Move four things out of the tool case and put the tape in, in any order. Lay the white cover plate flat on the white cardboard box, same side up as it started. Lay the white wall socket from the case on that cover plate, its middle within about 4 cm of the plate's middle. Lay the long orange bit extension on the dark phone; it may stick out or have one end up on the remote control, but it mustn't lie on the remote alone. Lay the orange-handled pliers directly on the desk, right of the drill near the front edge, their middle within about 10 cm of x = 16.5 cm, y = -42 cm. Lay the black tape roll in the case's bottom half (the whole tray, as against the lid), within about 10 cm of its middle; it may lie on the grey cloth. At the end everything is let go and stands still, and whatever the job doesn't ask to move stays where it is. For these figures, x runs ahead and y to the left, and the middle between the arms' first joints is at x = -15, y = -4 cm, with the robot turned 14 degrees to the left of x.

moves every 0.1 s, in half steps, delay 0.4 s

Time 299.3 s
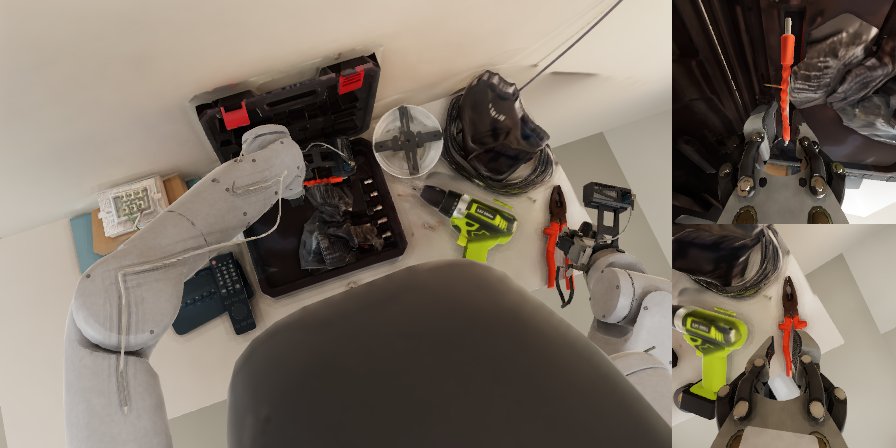C576 R614728304506580559598505483024e591686192 L487740331509598519524516404019e447637261

hold
hold
hold
hold
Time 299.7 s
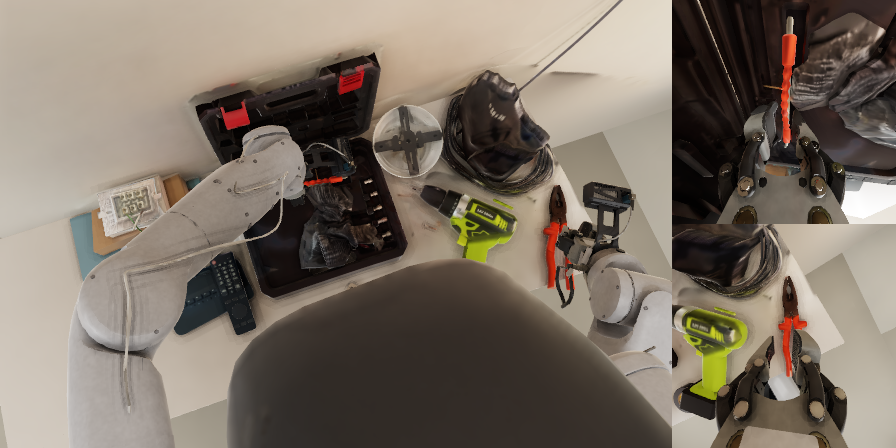C576 R614728304506580559598505483024e591686192 L487741331509598519525516404019e448638261

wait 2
L501502498498500499482
L501502498498500499482
L499500502500500500489
L500500500500500500489
L500500500500500500489
hold
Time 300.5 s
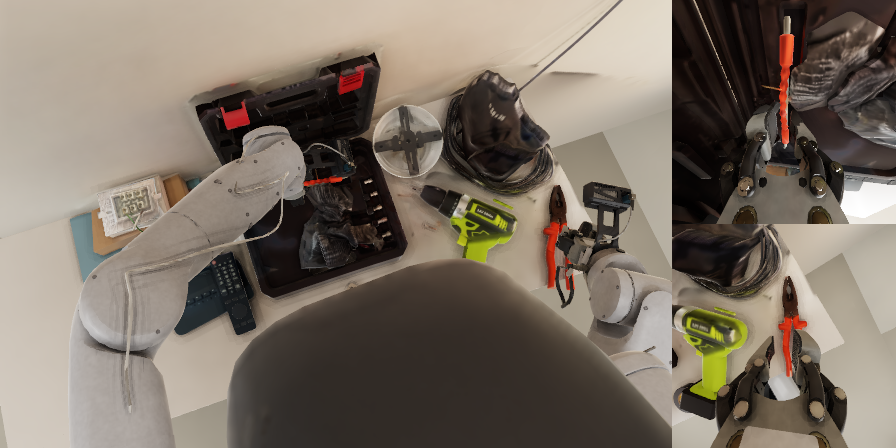C576 R614728304506580559598505483024e591686192 L487742331509598518524515404013e448638261

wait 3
L499466502504500501490
L497434503508500502490
L490434499508500501490
L482456490506500500490
L468476469502486501490
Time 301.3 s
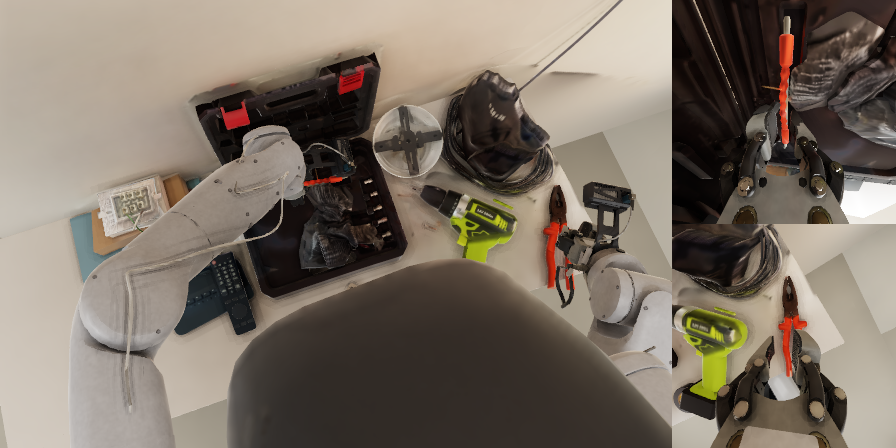C576 R614728304506580559598505483024e591686192 L487741330509598518524516404013e447637261

L457482459500470500490
L454490447498468499490
L453494445499472497490e435500466
L459496451499476497490e442506466
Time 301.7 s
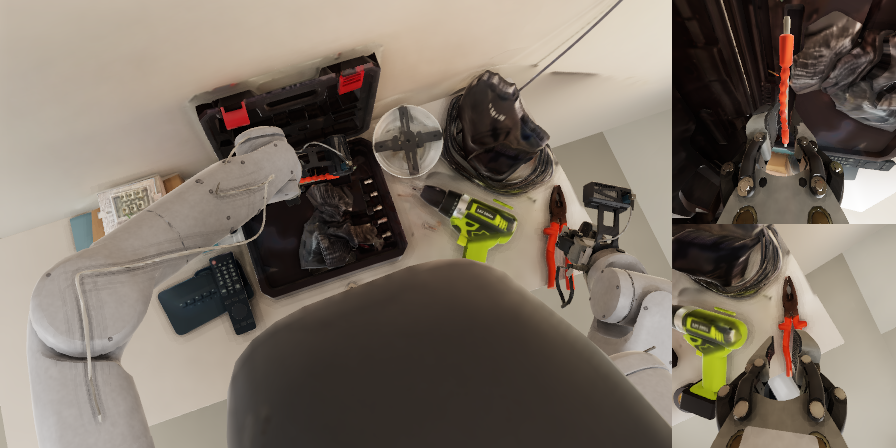C576 R614728304506580559598505483024e591686192 L484732328508597523527520406013e439630260

L458498453499476497490
L460498447499474497490
L456500448498476499490
L456500448498476499490
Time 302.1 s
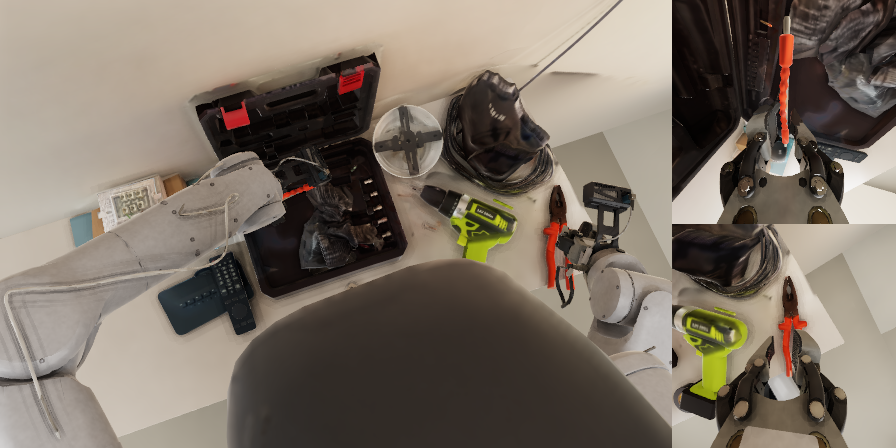C576 R614728304506580559598505483024e591686192 L474731318503597524547520414013e427628254

L454500447499474497490
L456500448499476497490
L454500447498474499490
L453500445498472499490e458510449
